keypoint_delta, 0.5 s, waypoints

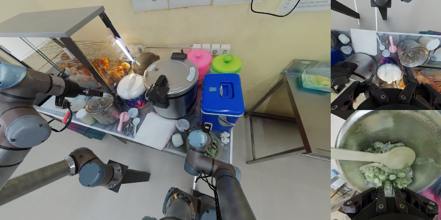R 189 772 219, 40 89 23, -61 7 79, 22. L -447 415 396, 13 87 48, -97 0 26, 88. Camera 847, -12 84 53, 99 14 0

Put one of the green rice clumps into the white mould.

R483448486497502500488502504
